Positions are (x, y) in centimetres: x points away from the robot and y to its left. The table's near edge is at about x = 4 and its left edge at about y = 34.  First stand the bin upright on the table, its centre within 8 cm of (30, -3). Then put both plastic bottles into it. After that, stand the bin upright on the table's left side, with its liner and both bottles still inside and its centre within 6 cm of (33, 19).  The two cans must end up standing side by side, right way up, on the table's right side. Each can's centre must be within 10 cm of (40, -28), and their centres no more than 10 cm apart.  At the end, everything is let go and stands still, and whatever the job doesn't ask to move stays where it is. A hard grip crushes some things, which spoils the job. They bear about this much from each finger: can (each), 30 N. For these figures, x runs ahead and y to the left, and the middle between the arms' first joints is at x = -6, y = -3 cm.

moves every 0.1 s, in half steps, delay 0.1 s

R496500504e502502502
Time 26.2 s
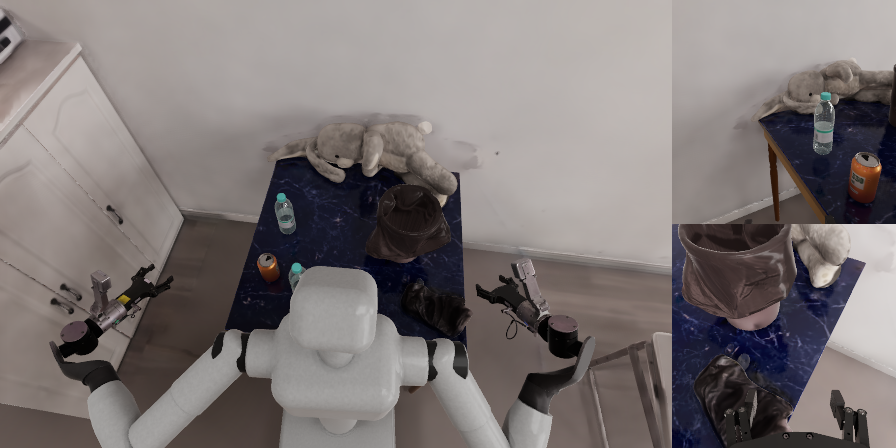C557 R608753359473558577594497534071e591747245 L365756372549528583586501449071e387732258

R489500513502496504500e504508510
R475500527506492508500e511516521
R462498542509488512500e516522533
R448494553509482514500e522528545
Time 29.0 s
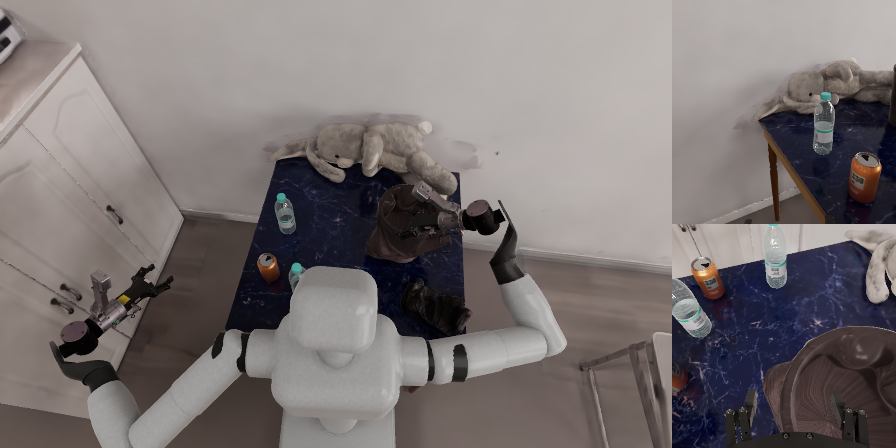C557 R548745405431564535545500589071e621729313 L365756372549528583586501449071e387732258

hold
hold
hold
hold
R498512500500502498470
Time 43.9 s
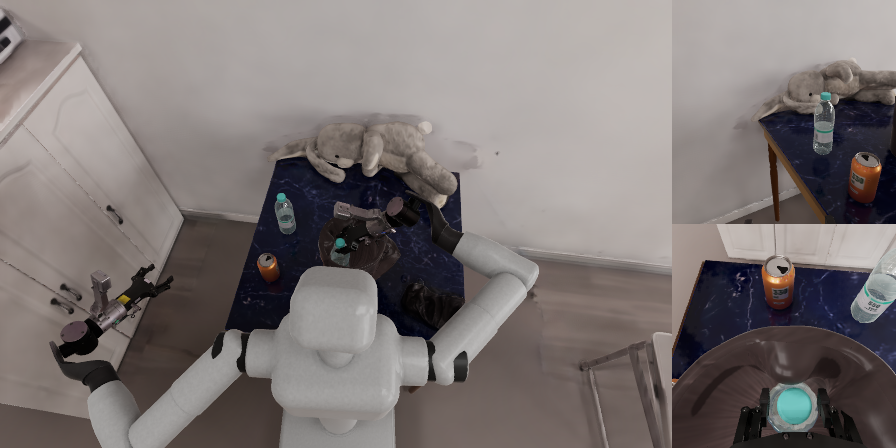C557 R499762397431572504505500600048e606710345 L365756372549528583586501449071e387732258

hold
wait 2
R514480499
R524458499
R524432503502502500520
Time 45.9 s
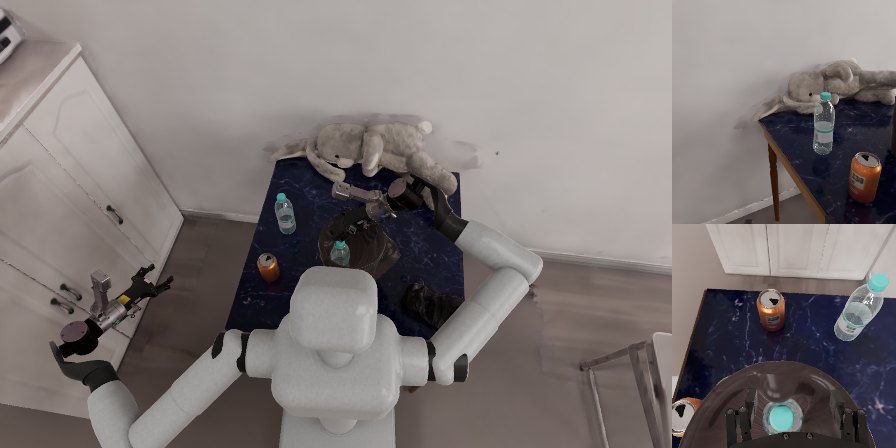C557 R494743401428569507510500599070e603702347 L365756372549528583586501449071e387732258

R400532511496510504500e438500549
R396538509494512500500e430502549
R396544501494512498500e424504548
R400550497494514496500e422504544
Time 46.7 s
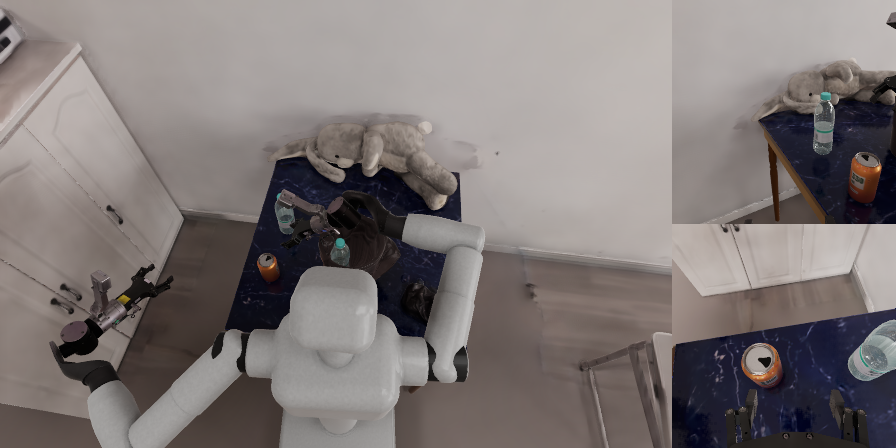C557 R456760403432571518531506595070e575703363 L365756372549528583586501449071e387732258

R440564469497514484500e421508516
R450558466499512484500e426508512
R460552468499508484500e434508507
R469546469499506486500e442506503
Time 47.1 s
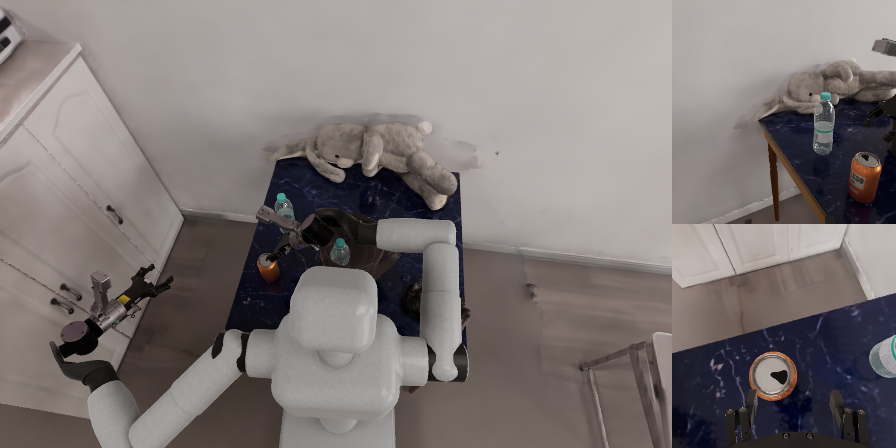C557 R445772398442578523542503591070e560704367 L365756372549528583586501449071e387732258

R477538473499506488500e452506502
R485528479500504490500e466504500
R491516486500502494500e480502499
R496506494e492502500
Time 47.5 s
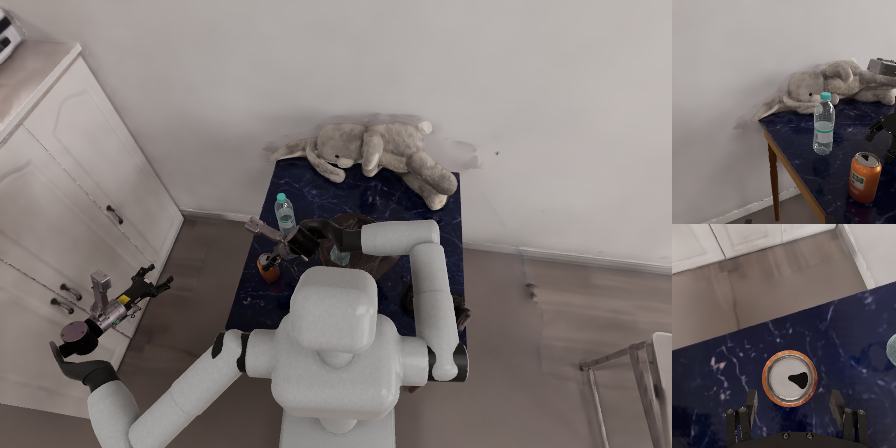C557 R441778394450583525545500589070e551705367 L365756372549528583586501449071e387732258

hold
hold
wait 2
R496512500
R492524502
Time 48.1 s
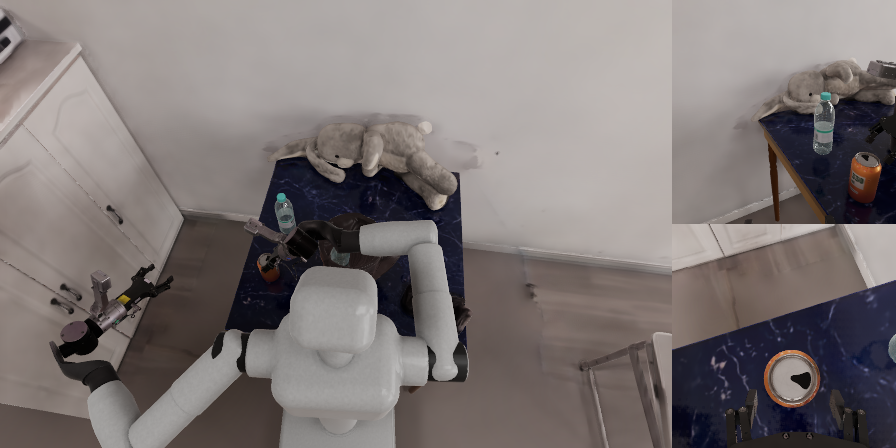C557 R441779393450583525545500589070e550705367 L365756372549528583586501449071e387732258

R490530502
R490530502
R492530504e492536500
R494526502e496538500
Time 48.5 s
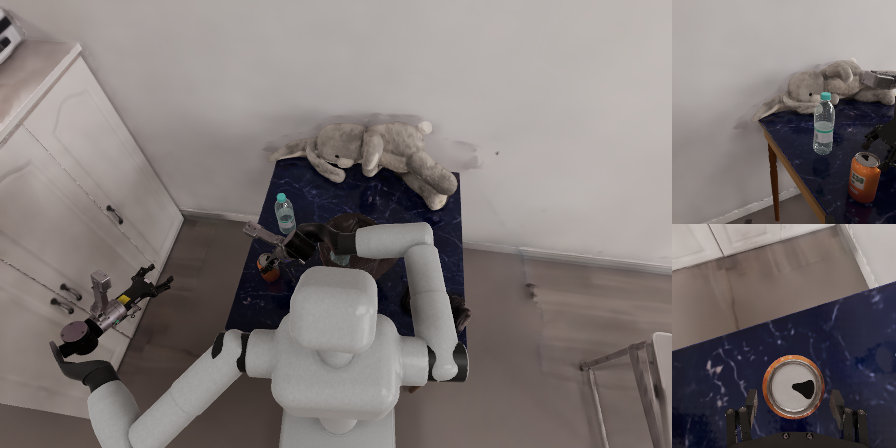C557 R439784394450583526545500589070e548709367 L365756372549528583586501449071e387732258

R490526500
R488526503
R490530504
R494522502
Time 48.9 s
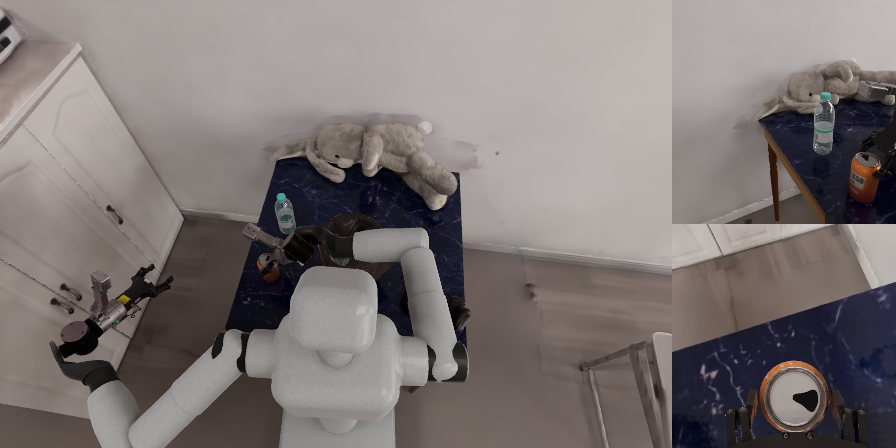C557 R437789395450583525545500589070e546714367 L365756372549528583586501449071e387732258

R496516500e498526498
R496512502e500528498
R496508498500502502494
R498502500500500502494
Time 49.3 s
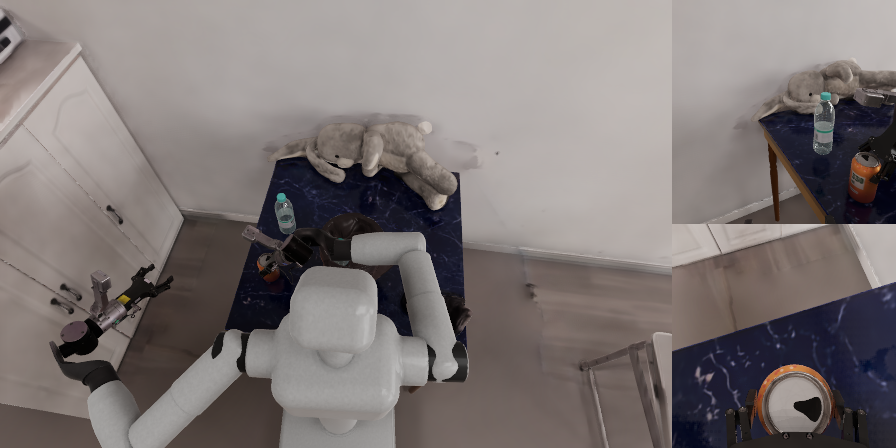C557 R437792396450583526546500589070e545718366 L365756372549528583586501449071e387732258

R500500498500500500488
R502500500500500500488
R500500500500500500494
R500500500500500500494
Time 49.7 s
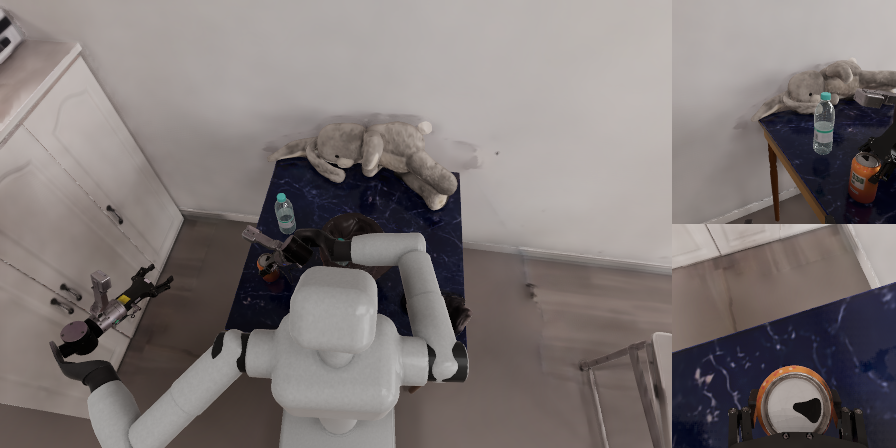C557 R436792395450583526546500589066e545718366 L365756372549528583586501449071e387732258

R502486500500500500494
R502472500500500500504
R500430500
R500398500
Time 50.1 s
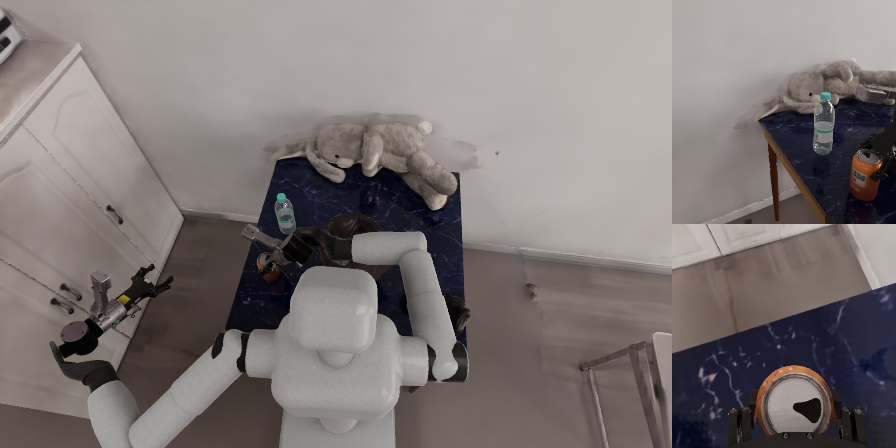C557 R437788395451583525546500589066e546716366 L365756372549528583586501449071e387732258

R500380504
R502380504
R504380502
R504380500
